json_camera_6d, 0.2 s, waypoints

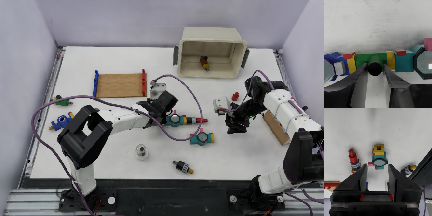R 254 70 944, -58 44 69, 3 85 -53, 42. L -22 40 1035, -1 -14 99, 100 0 1, 20. Camera 954, 1 -52 -85
{"right": {"position": [0.254, 0.070, 0.944], "rotation": [0.816, 0.283, 0.504, 0.029, 0.850, -0.525], "gripper": 0.042}, "left": {"position": [-0.022, 0.040, 1.035], "rotation": [0.001, -0.990, -0.139, 1.000, 0.000, 0.006], "gripper": 0.020}}

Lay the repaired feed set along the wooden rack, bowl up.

{"right": {"position": [0.253, 0.070, 0.944], "rotation": [0.815, 0.284, 0.505, 0.029, 0.850, -0.525], "gripper": 0.042}, "left": {"position": [-0.022, 0.026, 1.012], "rotation": [-0.006, -0.990, -0.139, 1.000, -0.008, 0.010], "gripper": 0.000}}
